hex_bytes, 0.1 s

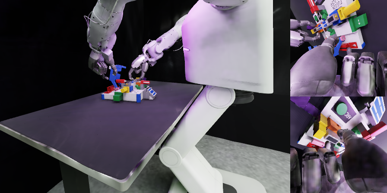R -56 144 960, -7 99 -8, 96 4 -28, 32, tips -40 -74 200, -37 -113 198, -18 -75 99, 1 -78 90, 19 -87 80. L -183 102 794, 48 83 29, -88 47 12, 35, tips -46 74 198, -44 118 199, -17 75 101, 3 76 93, 21 82 84. Camera 243, 0 26 97, 100 0 0

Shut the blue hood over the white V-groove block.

7FC7FE7B5800800800A138008008008008008008008008008008008008008008008008008008008008009DB800800800800800800800800800800800800800800800
